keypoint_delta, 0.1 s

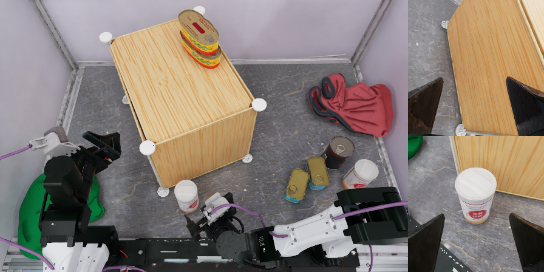R -37 830 258, -60 18 78, 79 -1 61, 84. L -290 707 395, -4 20 98, 82 -56 14, 84. Camera 961, -3 86 50, 100 3 0

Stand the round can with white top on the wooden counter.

R495517505497500497504500503 L500500500500500500500500500
